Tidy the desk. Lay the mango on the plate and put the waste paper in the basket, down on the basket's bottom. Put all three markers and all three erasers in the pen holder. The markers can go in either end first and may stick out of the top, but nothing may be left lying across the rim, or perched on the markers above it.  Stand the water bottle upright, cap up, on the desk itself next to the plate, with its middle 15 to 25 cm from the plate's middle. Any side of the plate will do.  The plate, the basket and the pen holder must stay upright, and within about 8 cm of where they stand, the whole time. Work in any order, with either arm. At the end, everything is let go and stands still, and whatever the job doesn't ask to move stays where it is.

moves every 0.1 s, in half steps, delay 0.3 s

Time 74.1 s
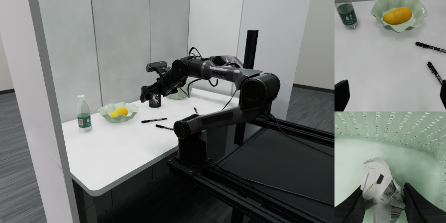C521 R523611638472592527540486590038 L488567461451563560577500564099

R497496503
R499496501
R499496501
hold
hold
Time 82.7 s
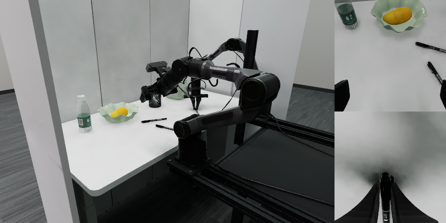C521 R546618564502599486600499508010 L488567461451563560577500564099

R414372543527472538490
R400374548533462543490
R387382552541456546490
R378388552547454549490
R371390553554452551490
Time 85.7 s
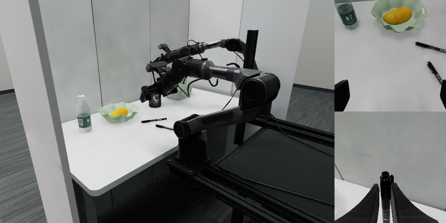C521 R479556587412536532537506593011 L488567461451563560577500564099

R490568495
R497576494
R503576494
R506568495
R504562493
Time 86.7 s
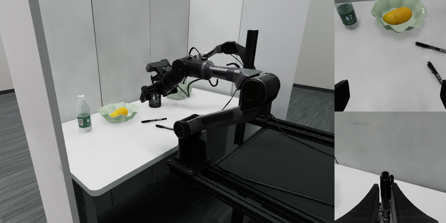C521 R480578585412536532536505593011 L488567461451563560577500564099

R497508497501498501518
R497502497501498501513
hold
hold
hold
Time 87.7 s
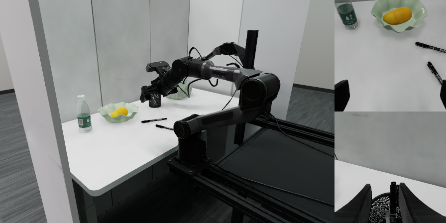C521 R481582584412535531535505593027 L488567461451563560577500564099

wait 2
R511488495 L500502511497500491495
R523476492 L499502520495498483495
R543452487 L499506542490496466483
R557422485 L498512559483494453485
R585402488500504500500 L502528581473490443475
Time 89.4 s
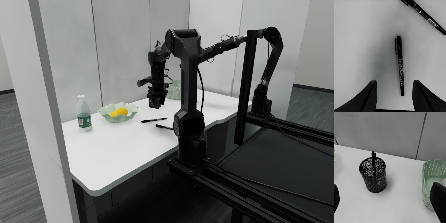C521 R531555578420547537544504590098 L495592498504599511554489583037

R671546454492518480500 L514514500489496497500
R656558452491518481500 L509504497494500497500
R641566452491518481500 L506502497
R607558462492514486500 L504502496
R583548471495512489500 L504502496
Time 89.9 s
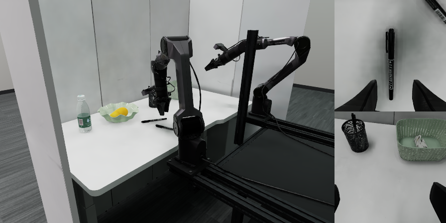C521 R567559570432558544555501584098 L500601503510599497548498588037

R546526484497506494500 L506502495
R524512494 L506502495
R511504497 L506504495
R507500499 L506504495
R506502497 L506502495
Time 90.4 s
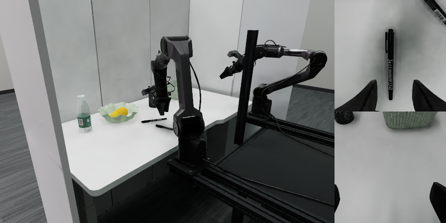C521 R585568563439564547561500579098 L500601503510599497548498588037

R504500496 L506502495
R503500497 L506502495
R503500497 L506502495
R504500499 L506504495
R504500499 L504502496
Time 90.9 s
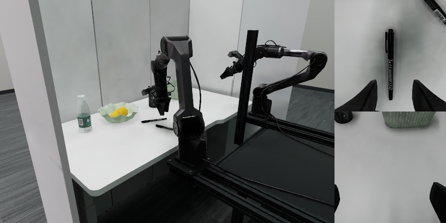C521 R585568563440564547561500579098 L500601503510599497548498588037

R504500499
R503500497
R503500497
R503500497
R503500497
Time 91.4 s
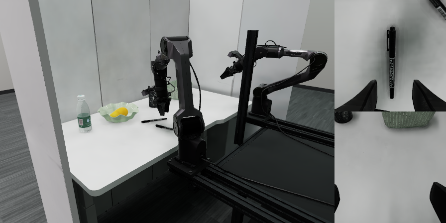C521 R586568564440564547561499579098 L500602502511599495548499588037

R503500497 L491514505
R503500497 L480528511
R503500497 L466546516
R503500497 L457558521
R503500497 L463564519
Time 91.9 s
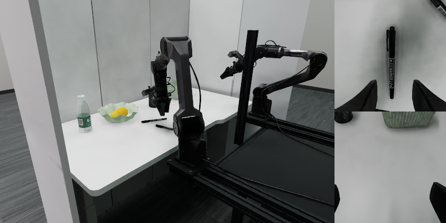C521 R586568563440564547561499579098 L500603503512599494549500587037

R503500497 L474564513
R503500497 L486556508
R504500499 L494552503
R504500499 L497544497
R504500499 L497538497
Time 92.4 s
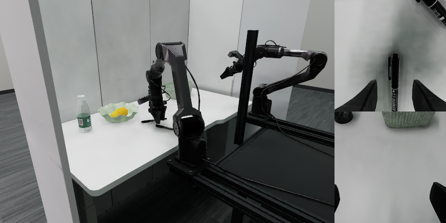C521 R585568563440564547561500579098 L494614505512599493549500587037

R503500497 L497522497501500501464
R503500497 L496510496501500501464
R504500496 L499508496501500501478
R504500499 L499506496500500500491
R503500497 L499506496500500500491
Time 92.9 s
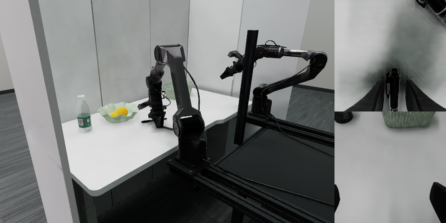C521 R585568563440564547561500579098 L494620505512599494549500587016

R503500497 L499506496500500500491
R504500496 L499506496
R503500497 L499506496
R503500497 L499506496
R503500497 L499506496
R504500499 L499506496
R504500499 L499506496
R504500499 L499506496
R503500497 L499506496
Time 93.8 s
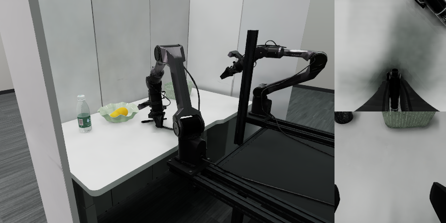C521 R585568563440564547561500579098 L494620505512599494549500587010

R503500497 L499506496
R503500497 L500504497
R504500499 L500504497
R504500499 L500504497
R503500497 L500504497
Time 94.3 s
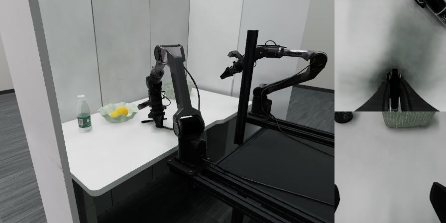C521 R586568563440564547561499579098 L494620505512599494549499587011

R503500497 L500504497
R503500497 L500504497
R503500497 L501504499
R503500497 L501504499
R503500497 L500504497
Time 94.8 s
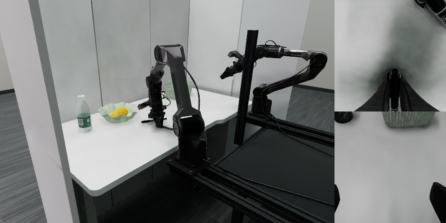C521 R586568563440564547561500579098 L494620505512599494549499587011

R504500499 L500488497
R504500499 L500470497
R504500499 L496442507503500503490
R503500497 L491412520507502504490
R503500497 L479390559518508510490
L465380594529512514490
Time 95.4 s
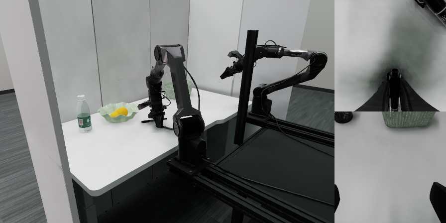C521 R586568563440564547561499579098 L494620505512599494549499587011

L460376621536518518490
L461376630540522522490
L464378633543524525490
L467384631543526525490
L469384631543526528490
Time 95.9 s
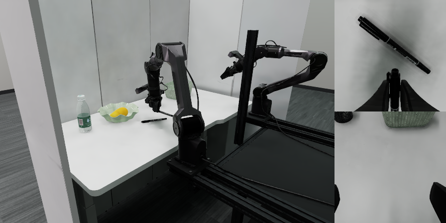C521 R586568563440564547561500579098 L489601521506599510554488583011

L472380631546526531490
L479376630550528535490
L481370631554528537490
L486366631558528541490
L491362630562528546490
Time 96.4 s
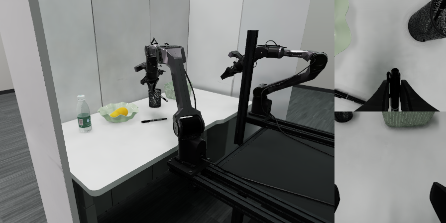C521 R586568563440565547561500579098 L482581549494592540570476567011

L499368627565528551490
L506372626568528557490
L511404605562524554490
L515432585555520550490
L514458556540514536490
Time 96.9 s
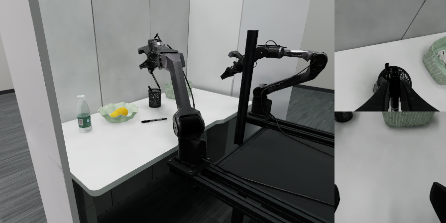C521 R586568563440565547561500579098 L479561576483565574588476541011

L513476534529508528490
L511480517518504516490
L508474509511502509490
L506468503508502506490
L506466500507502504490
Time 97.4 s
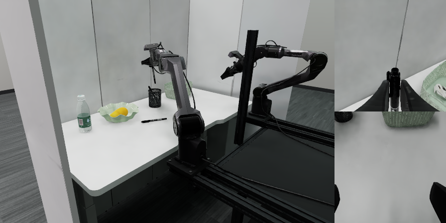C521 R586568563440565547561500579098 L481557590479537591596491525011

L506466500506502503490
L506468500507500502490
L506466500507500502490
L506466500507500502490
L506466500506500500490
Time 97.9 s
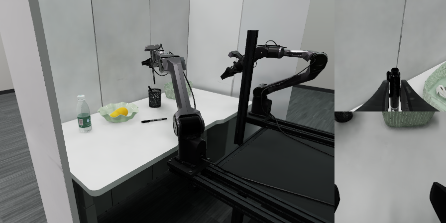C521 R586568563440565547561500579098 L481557591479535591597494524011

L506466500506500500490
L506466500507500502490
L506466500507500502490
L506466500507500502490
L508482503507502502490
L508496506507502502490
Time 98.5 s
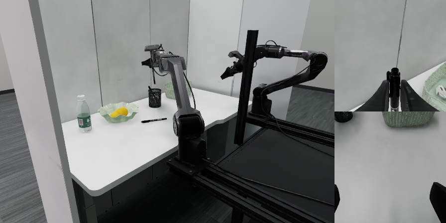C521 R586568563440565547561500579098 L481557591479535591597494525011

L508518509507502502490
L510536510
L511546503
L514550498
L516542496506502500490
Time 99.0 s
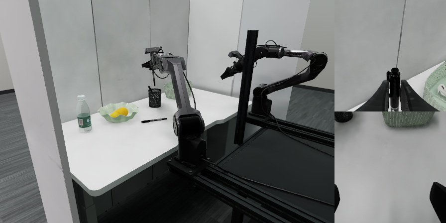C521 R586568563440565547561500579098 L481562591479534592597494524011

L516532496507502502490
L514522498507502502490
L513514499507502502490
L511504500508502500490
L510500502507502502490
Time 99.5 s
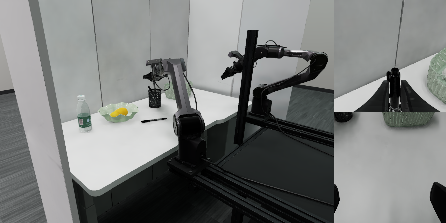C521 R586568563440565547561500579098 L483578590479536591597494525011

L508492503507502502518
L507482504506502500518
L507476504506502500513
L505472506506500500500
L505472506507500502500
